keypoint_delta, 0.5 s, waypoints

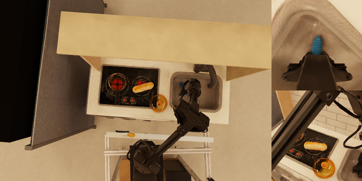R 240 958 80, 1 100 -2, 81 1 58, 21. Camera 914, -1 100 8, 100 1 0

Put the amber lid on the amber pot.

R500505500488500491512501509
